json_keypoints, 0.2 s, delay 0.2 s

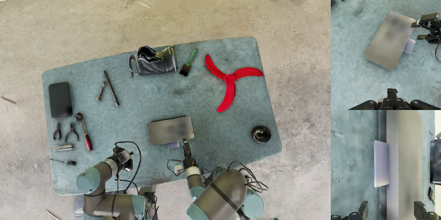R 334 -28 48, 81 1 -59, 59 0 81, 72. L 336 257 250, 16 -34 -93, -90 -43 0, 0. Camera 390 76 1233, 13 -2 -99, -17 -99 0
{"right": {"points": [237.1, -28.6, 118.6, 306.6, -27.4, 10.5, 361.2, -27.7, 85.1]}, "left": {"points": [317.1, 297.6, 361.6, 327.0, 252.4, 250.5, 345.1, 260.9, 250.5]}}

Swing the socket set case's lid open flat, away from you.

{"right": {"points": [256.2, -29.1, 110.8, 332.6, -28.6, 9.6, 378.6, -28.4, 77.7]}, "left": {"points": [317.1, 297.6, 361.6, 327.0, 252.4, 250.4, 345.1, 260.9, 250.4]}}
